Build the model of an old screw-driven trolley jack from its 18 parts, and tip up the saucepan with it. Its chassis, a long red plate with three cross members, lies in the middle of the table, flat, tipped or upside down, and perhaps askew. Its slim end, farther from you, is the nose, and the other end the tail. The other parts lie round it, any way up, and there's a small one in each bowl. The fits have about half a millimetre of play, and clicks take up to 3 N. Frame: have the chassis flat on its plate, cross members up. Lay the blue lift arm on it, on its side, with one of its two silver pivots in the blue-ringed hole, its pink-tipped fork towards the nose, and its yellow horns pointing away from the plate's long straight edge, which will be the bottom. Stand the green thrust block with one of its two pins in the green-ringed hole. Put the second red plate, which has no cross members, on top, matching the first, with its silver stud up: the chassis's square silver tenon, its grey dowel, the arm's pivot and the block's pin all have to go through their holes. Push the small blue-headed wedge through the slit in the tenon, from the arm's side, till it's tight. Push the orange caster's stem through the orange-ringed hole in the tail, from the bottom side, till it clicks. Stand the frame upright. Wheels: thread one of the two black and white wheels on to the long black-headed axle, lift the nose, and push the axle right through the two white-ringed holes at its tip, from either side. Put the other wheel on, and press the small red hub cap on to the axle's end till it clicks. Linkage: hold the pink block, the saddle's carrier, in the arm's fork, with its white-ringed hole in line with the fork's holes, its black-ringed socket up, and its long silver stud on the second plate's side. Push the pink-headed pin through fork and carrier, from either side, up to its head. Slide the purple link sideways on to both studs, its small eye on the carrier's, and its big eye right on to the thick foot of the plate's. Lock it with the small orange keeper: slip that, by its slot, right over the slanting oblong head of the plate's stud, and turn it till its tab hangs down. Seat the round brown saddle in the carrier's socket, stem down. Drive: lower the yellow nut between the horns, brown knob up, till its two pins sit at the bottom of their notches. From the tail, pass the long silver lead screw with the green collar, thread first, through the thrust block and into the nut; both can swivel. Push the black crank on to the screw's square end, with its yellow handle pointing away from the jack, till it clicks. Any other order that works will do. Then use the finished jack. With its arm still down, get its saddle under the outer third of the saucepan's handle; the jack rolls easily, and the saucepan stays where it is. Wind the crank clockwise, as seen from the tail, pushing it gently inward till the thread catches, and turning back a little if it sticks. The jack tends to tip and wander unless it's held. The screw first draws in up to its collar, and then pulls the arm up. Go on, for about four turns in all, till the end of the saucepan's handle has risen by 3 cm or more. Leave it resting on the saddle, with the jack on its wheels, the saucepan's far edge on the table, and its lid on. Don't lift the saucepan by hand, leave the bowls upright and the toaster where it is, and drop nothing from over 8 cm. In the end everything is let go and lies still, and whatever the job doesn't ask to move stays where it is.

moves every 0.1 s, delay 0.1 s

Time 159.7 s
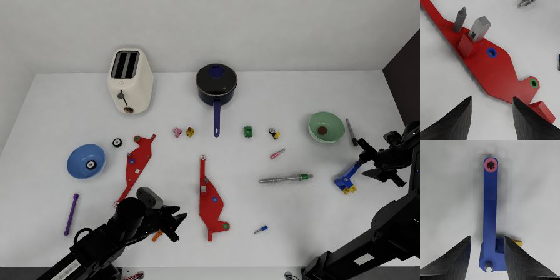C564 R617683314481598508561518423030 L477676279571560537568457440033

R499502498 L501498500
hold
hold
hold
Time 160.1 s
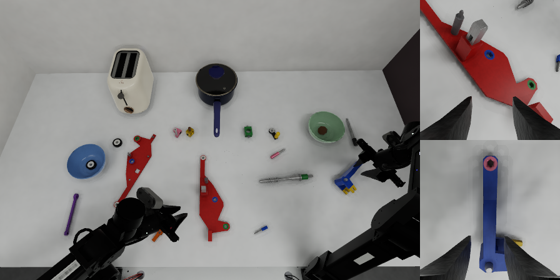C564 R616684314481598507561518423030 L478676279571560537567457440033

hold
R499504499
R497507498
R496510499
R498509502
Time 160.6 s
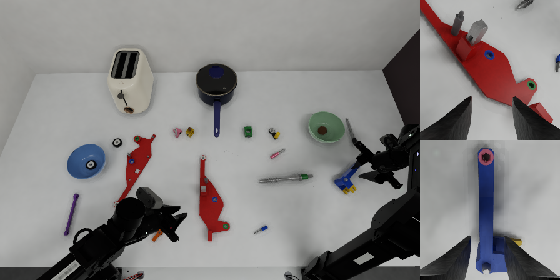C564 R615686313479598505560517422030 L477676279571560537567457440033

R499507502502500500500
R499505502
R498505502
R498505503
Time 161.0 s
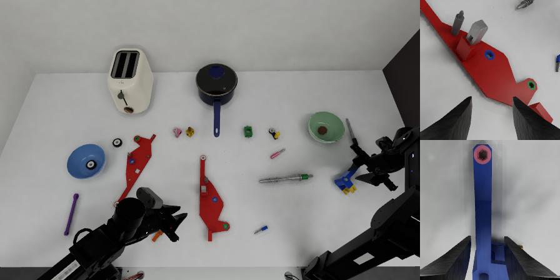C564 R614690312479598505560517422030 L477676279571560537567457440033

R498503504
R499501504
R499500503
R499500502
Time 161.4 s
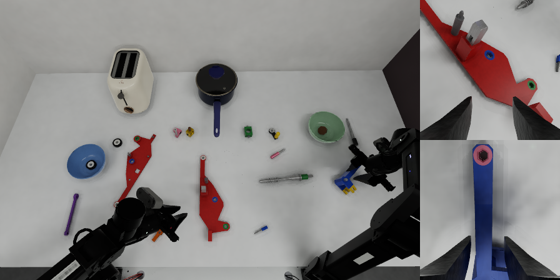C564 R614692313479598506560517422030 L477676279571560537567457440033

R499500502
R499500502501500500470
R499499502501500500470
R499499502501500500484
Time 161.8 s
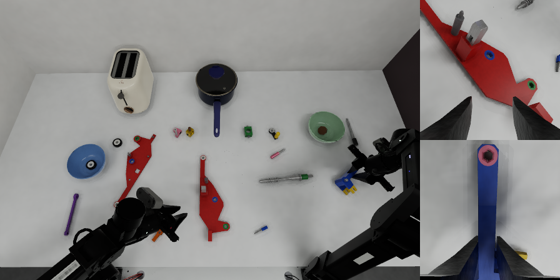C564 R614692313479598506560517422015 L477676279571560537567457440033

R500499501501500499487
R500499501501500499487
R500499501501500499487
hold
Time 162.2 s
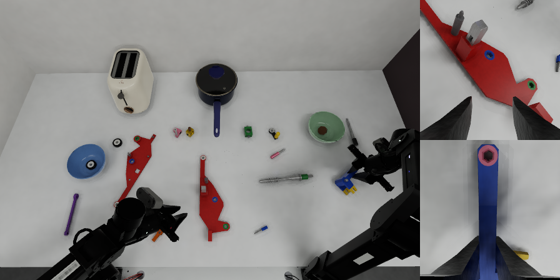C564 R614692313479598506560518422014 L477676279571560537567457440033

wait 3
R500492501
R500484501
R482474498498498499490
R463470494497496499490
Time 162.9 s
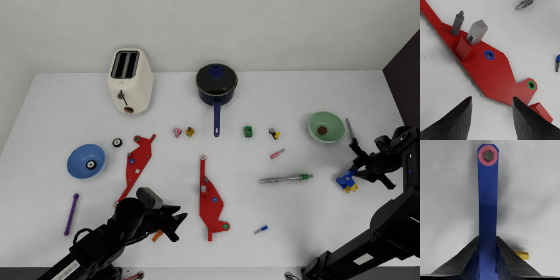C564 R614689314481598507561518423014 L477676279571560537567457440033

R442473491496490498490
R434479490496487498490
R431485489496484498490
R431487490496483497490
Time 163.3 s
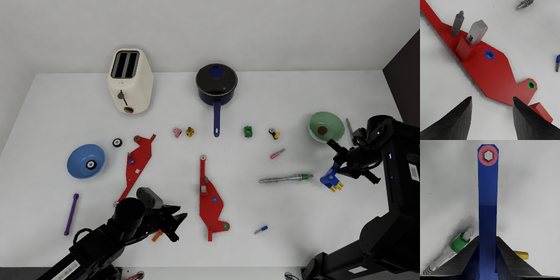C564 R588679312483599501575513435014 L477676279571560537567457440033

R431489489497481497490
R432491489498480496490
R432492489499480497490
R433492490500480496490
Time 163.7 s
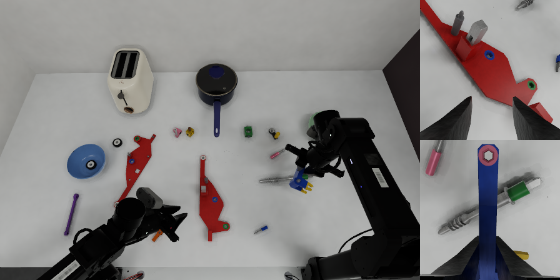C564 R563676309487599496589510456014 L477676279571560537567457440033

R433493492501481496490
R434496493501481496490
R434499493501483496490
R434499493501485496490
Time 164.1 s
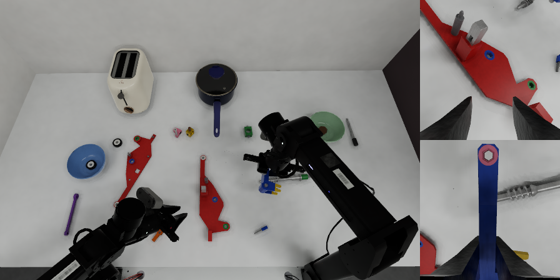C564 R532673305493600496599507486014 L477676279571560537567457440033

R435502493502488496490
R436505494503490496490
R447511496503494497490
R457516497503497497490
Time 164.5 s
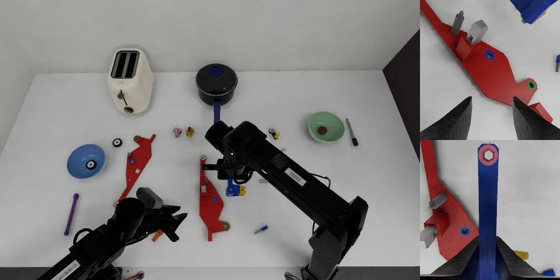C564 R509675302495600498600505502014 L477676279571560537567457440033

R478522500502500497490
R493526504502501498490
R501523503
R502519504
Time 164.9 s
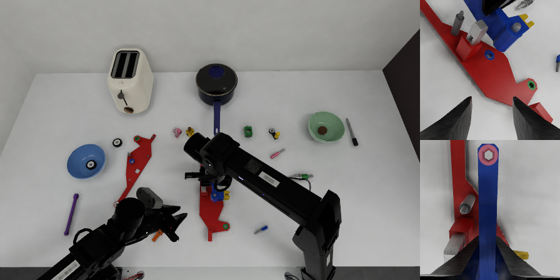C564 R500684301497600500600503504014 L477676279571560537567457440033

R501510504
R502504503
R502502502
R503502502
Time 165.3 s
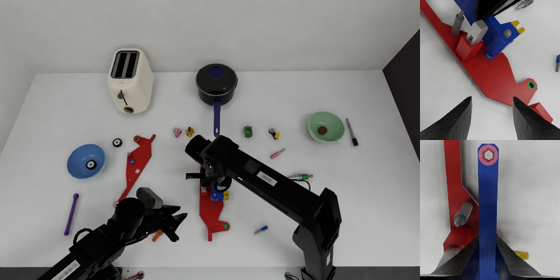C564 R500686302497600500600503503014 L477676279571560537567457440033

R503501502
R503501501
R502501501
hold
hold
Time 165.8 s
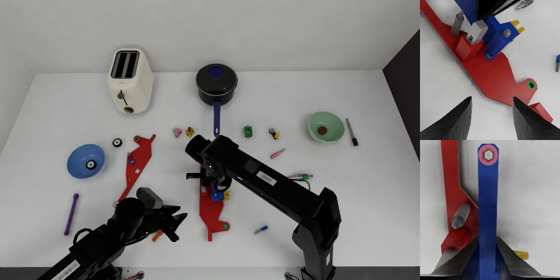C564 R500687302498600500600502503014 L477676279571560537567457440033

hold
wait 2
R500502499499500499490
R499505499499499498490
R499506498499499498490
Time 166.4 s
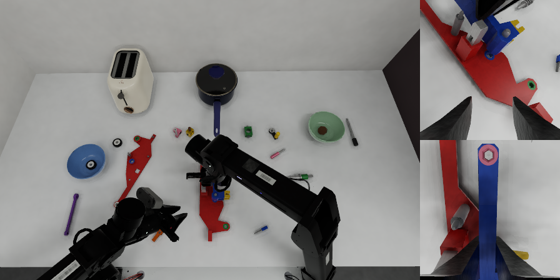C564 R500687302499600500600501503014 L477676279571560537567457440033

R499506498499499498490
R499504499
R500503499
R499503499
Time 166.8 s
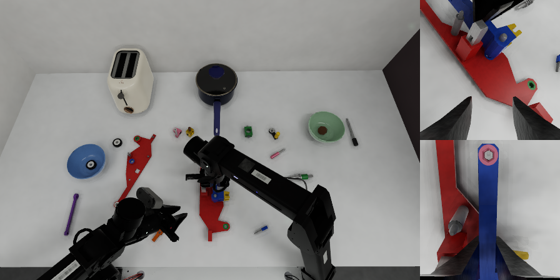C564 R500689302501600499600499504014 L477676279571560537567457440033

R500504499
R500505500
R499506500
R499506500
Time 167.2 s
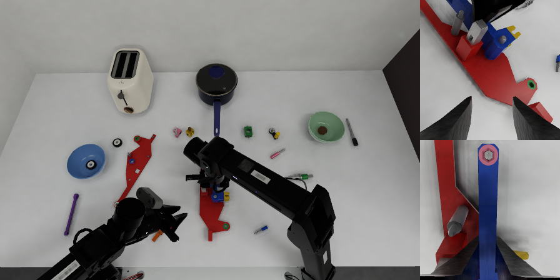C564 R500690302501600499600499504014 L477676279571560537567457440033

R500505500
R500503500
R500502500
R500502500
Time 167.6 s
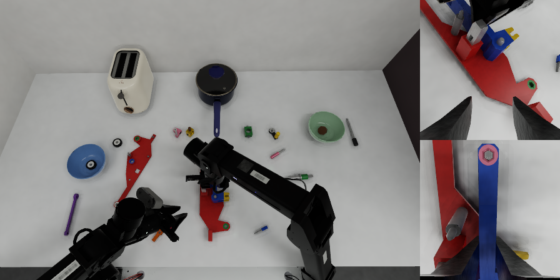C564 R500691302501600499600499504014 L477676279571560537567457440033

R500502500
R500502500
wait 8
R500501500500500500514
R500501500
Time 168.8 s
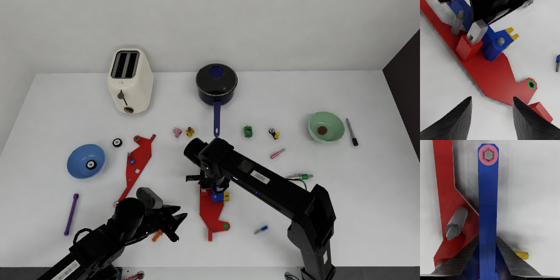C564 R500691302501600499600499504015 L477676279571560537567457440033

hold
R499498500500500500492
R499498500499500500491
R499499500499500500495
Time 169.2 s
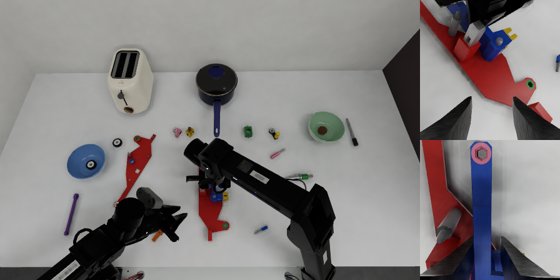C564 R500692302501600499600499504019 L477676279571560537567457440033

hold
hold
hold
hold
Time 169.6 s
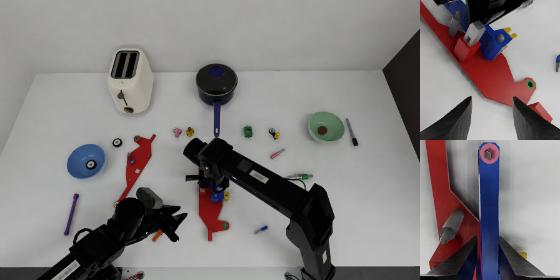C564 R500692302501600499600499504018 L477676279571560537567457440033

hold
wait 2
R500493500
R500487500
R504473504506498503525
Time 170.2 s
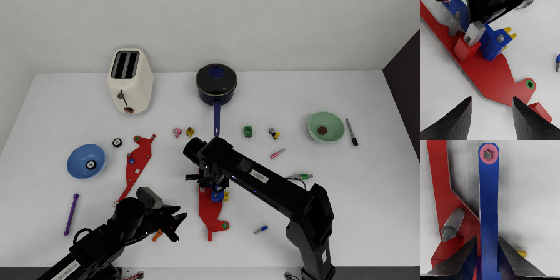C564 R500690302500600499600500504018 L477676279571560537567457440033

R509463508511496505525
R523467526523495508514
R534479540532495510500
R540491554538498509500
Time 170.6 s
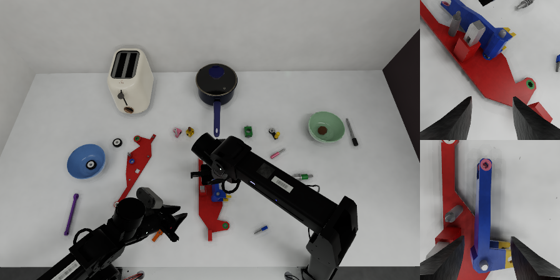C564 R508680308492598520599507510042 L477676279571560537567457440033

R537495558540500508500
R535499558539502504500
R532500556537504502500
R529502552535505500500
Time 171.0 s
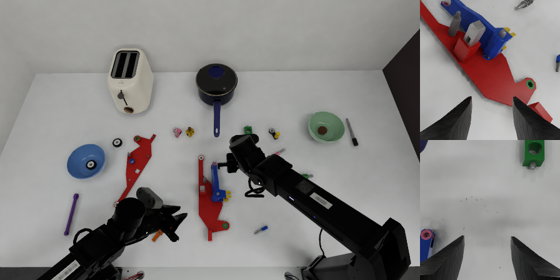C564 R522683326488582556599507511042 L477676279571560537567457440033

R526503549533505499500
R518507544528505499500
R512513538524505499500
R504509526516503500500
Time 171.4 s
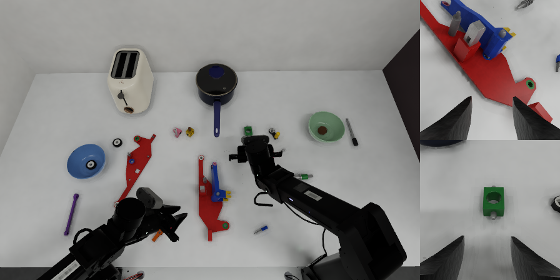C564 R533692343495557582600501505042 L477676279571560537567457440033

R500503516509501501500
R498496509505500502500
R499496505503500501500
R498495503503500501500
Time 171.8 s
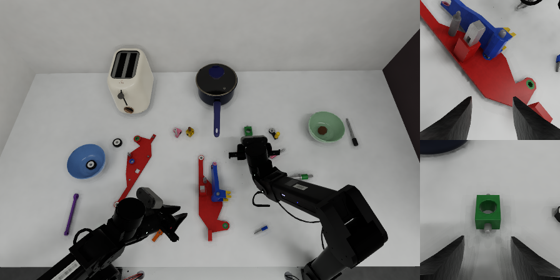C564 R533694347496552585600500505042 L477676279571560537567457440033

R498495502
R499495502
R500495502
R500496501
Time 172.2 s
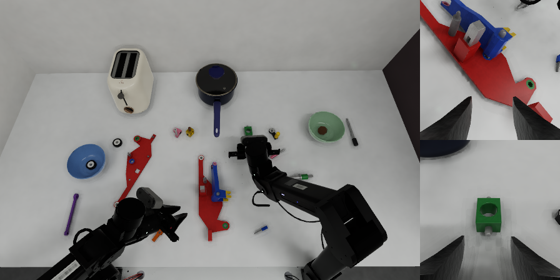C564 R532694347495551586600501505042 L477676279571560537567457440033

R500498500
hold
hold
R500501505
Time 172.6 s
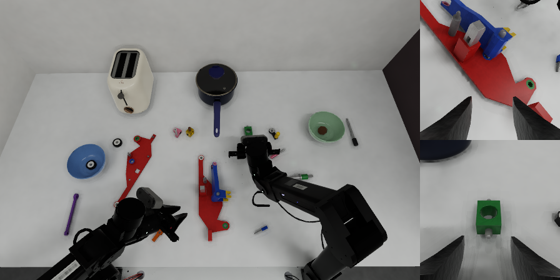C564 R532693347495550587600501505042 L477676279571560537567457440033

R499503509500499500500
R499506512
R498507511
R498506510
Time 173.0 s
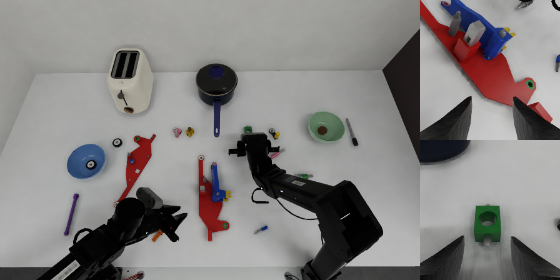C564 R532695351495550587600501505042 L477676279571560537567457440033

R497505508
R498504507
R498504506
R498505507
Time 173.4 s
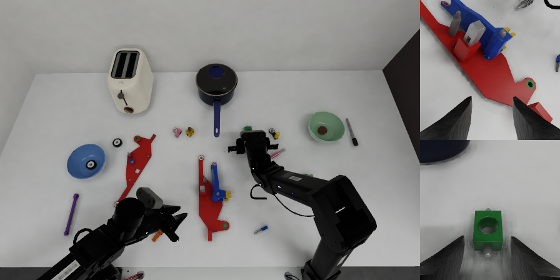C564 R532696353495550587600501505042 L477676279571560537567457440033

R498505505
R498504503
R498502502
R499502502500499501460
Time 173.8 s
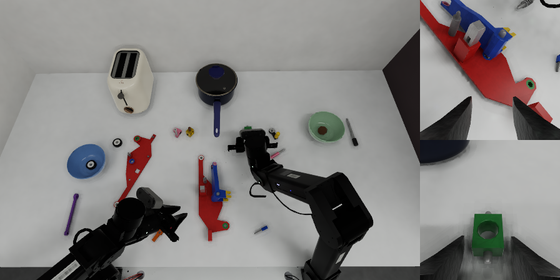C564 R532696355495550587600501505042 L477676279571560537567457440033

R499502501500499501460
R499502501500499500472
R498503500500499500474
R498503500500499500474
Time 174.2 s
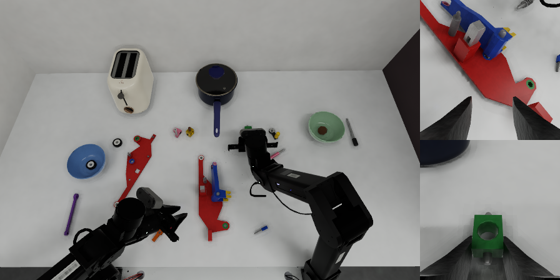C564 R532696355495549587600501506027 L477676279571560537567457440033

R499502500499499500474
R500502499
R500503499
R500502499
R500502499
R500502499
R500502499
R500502499
R500502499
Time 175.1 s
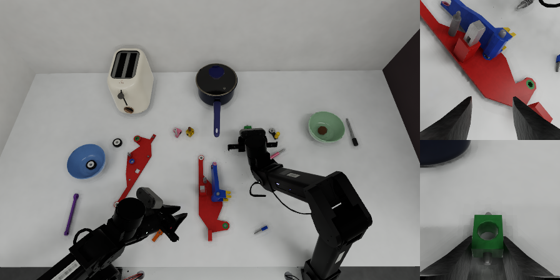C564 R532696356494549587600501506027 L477676279571560537567457440033

R500502499
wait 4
R500493499 L502500500500504503500
R500484498499499498490 L503500501501509505500
R496470486496492485490 L505499502503520510500
R493457476494484473490 L506501501504530514500
R489454464493476465490 L507501499505540512500
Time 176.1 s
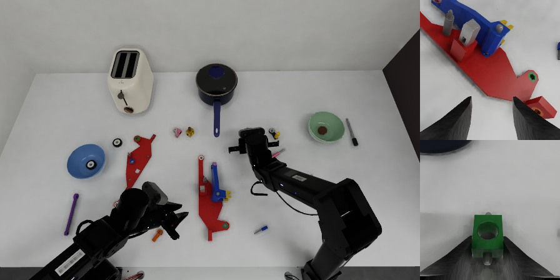C564 R531692351494557582598490515027 L479676280570566526561463429033

R489462455492472462490 L506502497505545508500
R488472449492469461490 L507501495505547499500
R488474449493467462490 L507500494504546492500
R488477450495466464490 L507499494504539486500
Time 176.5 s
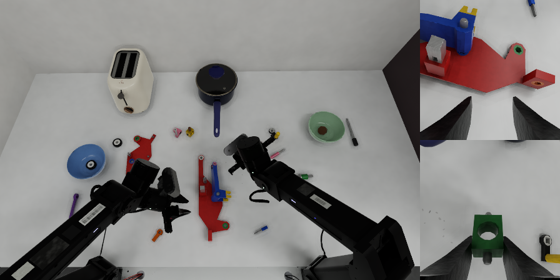C564 R526680332492570571571454554027 L481677282570571492518471406033

R488479451496464466490 L507498495503531483500
R487483452497463468490 L506496495502521486500
R487485454498462469490 L505496496501513490500
R488488455499460470490 L503496496499506494500
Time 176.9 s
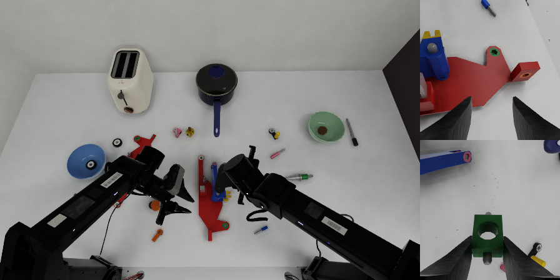C564 R520675309493581558504442582027 L484677282574559469478477405033

R488490457500460472490 L501497496498502497500
R487493458501459473490 L501497497497501498500
R486495459502458474490 L501498497497501499500
R486498461502458475490 L500498497497500499500
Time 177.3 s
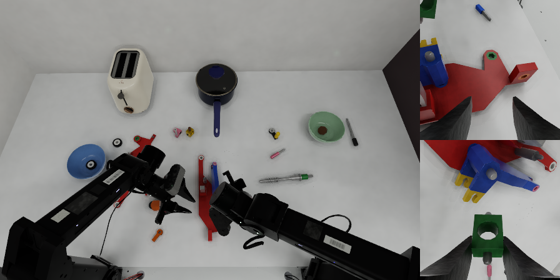C564 R515675291494586550441457568027 L484676281575558467476478406033

R486500463502458475490 L500498497
R487506466503459475490 L500499498
R488511467503459475490
R490516477503466479490
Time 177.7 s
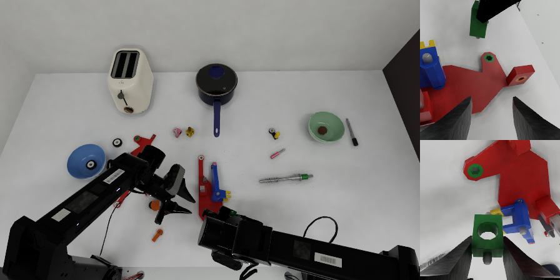C564 R511679275497588547404484524027 L484676281575557466476477406033

R493519486503473482490
R494517496504485491490
R494513502503494499490
R494505504503499503490
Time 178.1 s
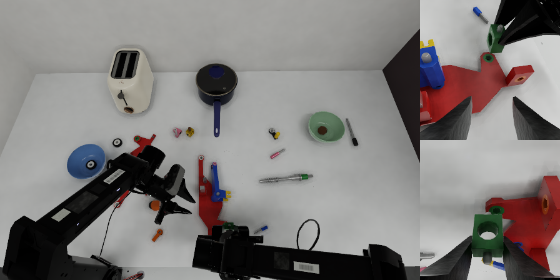C564 R511687271502588547400502500027 L484676281575557466476476406033

R494499503502500503490
R495496503502500503490
R495496503502500502490
R495495503502500503490
R495495503502500503490
R496496502
